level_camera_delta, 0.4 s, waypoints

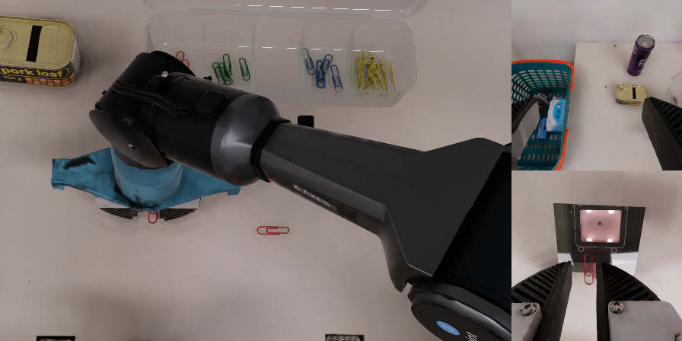R -59 686 204, -8 100 1, 100 8 2, 20. L -303 360 203, -1 60 80, 100 -2 3, 94. Camera 699, 7 94 34, 100 -7 0

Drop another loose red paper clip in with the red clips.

R501509501500500499490 L500500500
